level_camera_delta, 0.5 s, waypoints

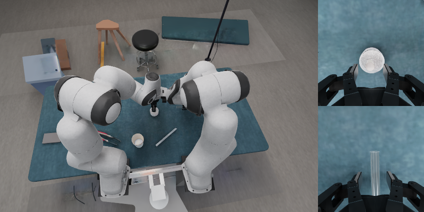R 176 1055 585, -1 100 0, -7 0 100, 46. L -32 1007 547, 0 100 0, 1 0 -100, 48. Camera 1095, 0 88 48, 100 0 0

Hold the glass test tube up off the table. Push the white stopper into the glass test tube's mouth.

R501512502500500499501 L502514502500500500501
